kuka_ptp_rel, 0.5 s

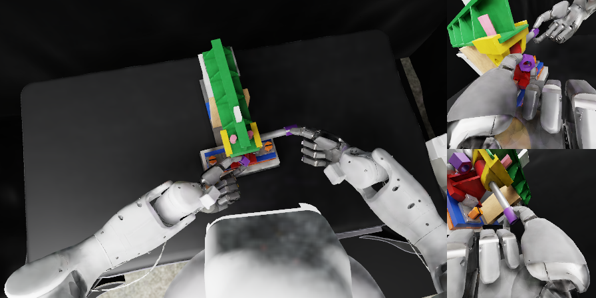R joints 15 -49 57 92 -8 1 -22, 434 -162 164, 37 92 15, -28 -4 96, 21, tips -42 -81 195, -40 -112 195, -23 -78 94, -2 -80 88, 17 -86 79. L joints 47 -45 7 101 45 -25 -11, 372 -23 144, 48 -86 16, -36 -36 -86, 30, tips -52 77 190, -52 119 192, -27 82 91, -7 83 86, 12 89 76. Camera 188 52 1101, 23 -3 -97, -13 -99 0

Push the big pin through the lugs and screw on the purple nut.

R: PTP_REL {A1 -0.40, A2 1.91, A3 -2.29, A4 -3.02, A5 -4.71, A6 5.54, A7 10.96}
R: GRIP(12.6)
L: GRIP(21.5)
